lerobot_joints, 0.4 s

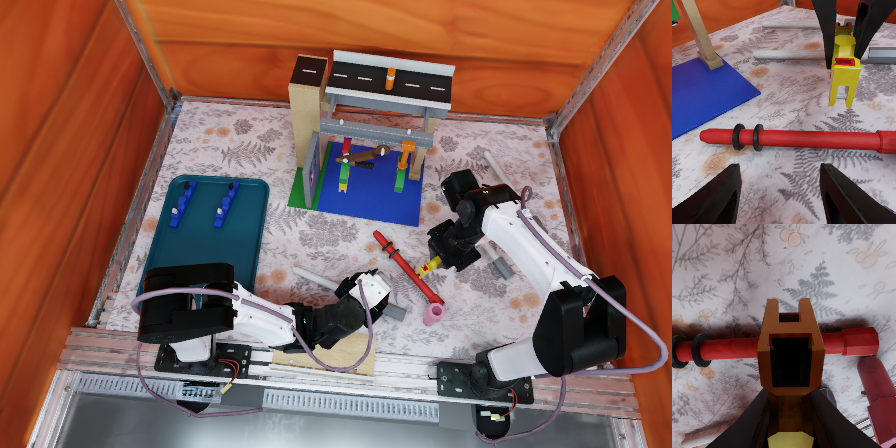R joints 21 86 64 -67 -10 72, 234 -192 104, -5 17 -98, -79 -61 -7, 18. L joints -80 96 30 43 -38 -7, 176 -68 106, 74 -61 -30, -66 -74 -12, 44. Camera -135 19 940, 47 2 -88, 8 -100 2
{"right_j1.pos": 21.2, "right_j2.pos": 86.3, "right_j3.pos": 64.3, "right_j4.pos": -67.1, "right_j5.pos": -10.3, "right_j6.pos": 71.7, "right_grip.pos": 20, "left_j1.pos": -79.9, "left_j2.pos": 96.0, "left_j3.pos": 30.5, "left_j4.pos": 43.5, "left_j5.pos": -38.3, "left_j6.pos": -6.7, "left_grip.pos": 49}

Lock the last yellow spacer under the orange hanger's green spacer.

{"right_j1.pos": 31.4, "right_j2.pos": 94.3, "right_j3.pos": 71.8, "right_j4.pos": -64.4, "right_j5.pos": -11.7, "right_j6.pos": 70.7, "right_grip.pos": 0, "left_j1.pos": -80.3, "left_j2.pos": 93.7, "left_j3.pos": 29.8, "left_j4.pos": 40.6, "left_j5.pos": -38.3, "left_j6.pos": -7.3, "left_grip.pos": 49}
